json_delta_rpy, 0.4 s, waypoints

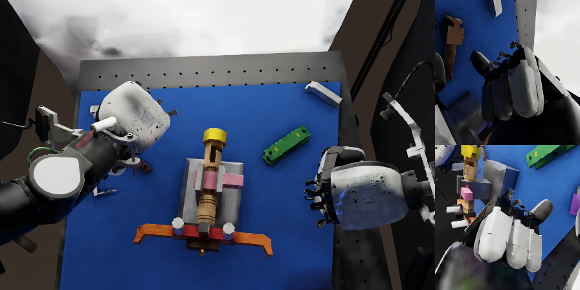R 442 -169 51, 17 5 -98, 26 -96 0, 27, tips 47 100 66, 49 47 72, 27 75 4, 40 74 -11, 54 71 -26. L 505 161 35, -8 -11 -99, 78 -62 1, 35, tips 29 -106 72, 29 -46 75, 13 -73 13, 26 -76 -3, 41 -77 -15. Camera 174 17 684, 46 -1 -89, -2 -100 0

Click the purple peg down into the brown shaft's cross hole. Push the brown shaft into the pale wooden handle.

{"right": {"position": {"x": -2.5, "y": -1.8, "z": -39.4}, "rotation": {"roll": -0.3, "pitch": 0.3, "yaw": 0.4}, "grip": 0.34, "thumb": {"thumb_x": 0.0, "thumb_y": -0.1, "thumb_z": 0.0}, "index": {"index_x": 0.0, "index_y": 0.1, "index_z": 0.0}}, "left": {"position": {"x": -0.5, "y": -2.1, "z": -25.6}, "rotation": {"roll": 0.5, "pitch": 0.0, "yaw": -0.5}, "grip": 0.30, "thumb": {"thumb_x": 0.4, "thumb_y": 2.0, "thumb_z": -0.5}, "index": {"index_x": -0.1, "index_y": -1.8, "index_z": -0.6}, "middle": {"middle_x": 0.0, "middle_y": 0.0, "middle_z": -0.1}}}
